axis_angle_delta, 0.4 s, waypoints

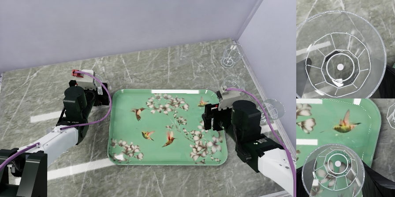R 350 -287 73, 80 4 -60, 4 -100 -1, 61. L 557 135 40, 89 -27 -37, -29 -96 0, 86. Camera 153 2 743, 41 -9 -91, -20 -98 1

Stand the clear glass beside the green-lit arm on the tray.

right position: -1.0 -0.1 -2.8; rotation: -0.17 0.98 0.00 2.7; gripper: 2.0
left position: 0.0 0.0 0.0
